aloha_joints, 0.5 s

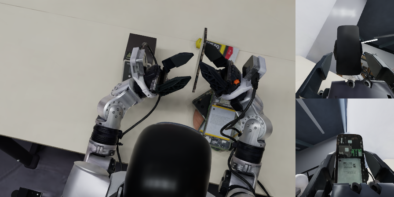R joints -35 -5 -12 -3 60 38 51, 314 -19 280, 24 72 65, 92 5 -40, 63. L joints -25 6 5 -10 -57 31 -50, 298 11 245, 30 -74 60, -91 -5 40, 76. Camera -68 12 955, 36 9 -93, 23 -97 0
[-0.440, 0.113, 0.095, -0.169, -0.992, 0.549, -0.866, 0.91, -0.616, -0.093, -0.203, -0.053, 1.041, 0.660, 0.893, 0.76]

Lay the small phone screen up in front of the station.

[-0.447, 0.078, 0.056, -0.170, -0.952, 0.520, -0.843, 0.91, -0.616, -0.093, -0.203, -0.053, 1.041, 0.660, 0.893, 0.27]
